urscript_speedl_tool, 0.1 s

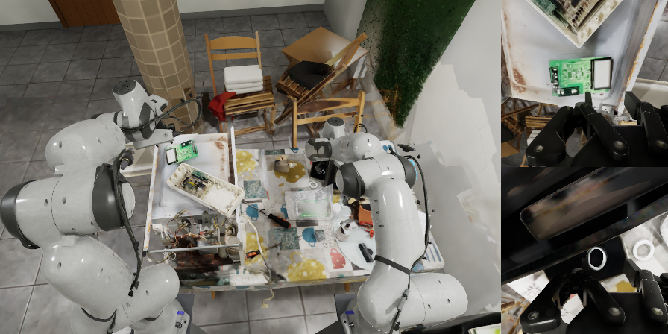R 355 1250 844, 3 100 -1, -64 1 -77, 55. L -353 896 732, 5 98 19, -97 9 -23, 52. Camera 1319, -1 83 56, 100 1 0

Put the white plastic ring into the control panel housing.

speedl(in_tool([0.000, 0.000, 0.000, -0.02, -0.01, 0.01]), a=5) # right
rq_move(98) # right
speedl(in_tool([0.000, 0.000, 0.000, 0.00, 0.00, 0.00]), a=5) # left
rq_move(105) # left
